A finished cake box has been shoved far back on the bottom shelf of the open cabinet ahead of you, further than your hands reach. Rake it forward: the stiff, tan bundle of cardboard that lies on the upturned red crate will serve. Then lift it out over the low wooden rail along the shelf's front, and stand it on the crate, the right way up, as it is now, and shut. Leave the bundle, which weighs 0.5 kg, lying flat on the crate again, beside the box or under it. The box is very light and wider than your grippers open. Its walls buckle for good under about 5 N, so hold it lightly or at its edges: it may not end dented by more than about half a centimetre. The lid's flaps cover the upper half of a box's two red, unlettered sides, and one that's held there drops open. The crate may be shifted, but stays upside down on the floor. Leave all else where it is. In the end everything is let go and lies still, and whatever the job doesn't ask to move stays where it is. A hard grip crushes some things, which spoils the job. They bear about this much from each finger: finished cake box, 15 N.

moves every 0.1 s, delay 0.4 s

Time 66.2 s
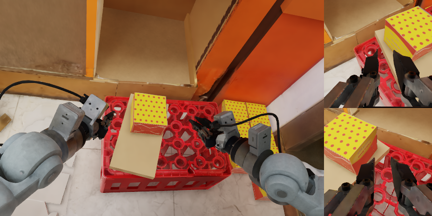C557 R566665342457557569585500553019e676616242 L507665341541557571586500449020e425595217

done
